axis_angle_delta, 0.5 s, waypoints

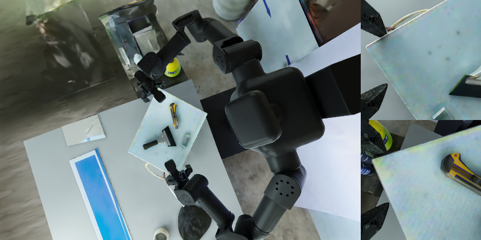R 345 -321 162, -8 15 -99, 92 39 -2, 95. L 376 144 166, 2 -18 -98, -99 -16 1, 95. Camera 298 -33 1345, -3 -8 -100, -94 35 0

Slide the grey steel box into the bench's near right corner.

right position: 2.2 0.2 0.6; rotation: 0.12 -0.17 0.98 5.6; gripper: 9.4
left position: -4.4 -1.3 0.3; rotation: -0.69 0.71 -0.15 5.1; gripper: 9.4
